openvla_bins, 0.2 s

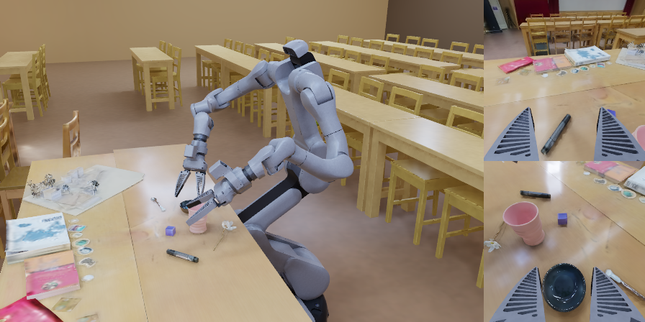R -226 147 1910, -18 95 -24, -95 -11 28, 95. L -180 182 1569, -82 56 11, -10 -34 94, 119. Base. Camera 872, 0 -94 -34

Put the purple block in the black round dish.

117 143 94 112 123 130 145 128 128 128 128 128 128 253 128 128 128
